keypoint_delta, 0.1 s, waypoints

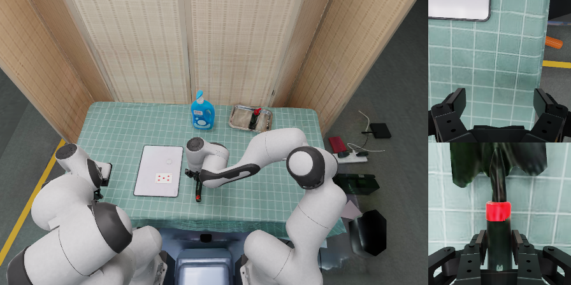R -48 1136 492, 2 100 0, 100 -2 -2, 27. L -472 1029 394, 0 100 -1, 1 -1 -100, 72. Camera 1189, 2 85 53, 100 -2 0

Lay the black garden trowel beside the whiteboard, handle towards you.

R487520508522499501470501501 L500500499501500502501500502
